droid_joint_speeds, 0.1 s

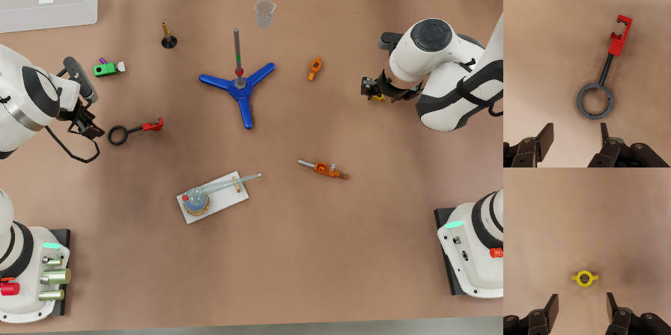R joints 36 5 -16 -160 -39 173 73, 362 -362 58, 20 -4 -98, -22 -98 0, 58. L joints 12 -3 -40 -165 -60 167 90, 323 390 64, 4 -22 -97, -86 -51 8, 56. Camera -185 -6 1067, 34 0 -94, -5 -100 -2

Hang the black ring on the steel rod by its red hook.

[0.00, 0.00, 0.00, 0.00, 0.00, 0.00, 0.00, 0.35, 0.00, 0.06, -0.01, 0.02, 0.00, 0.04, 0.00, 0.40]
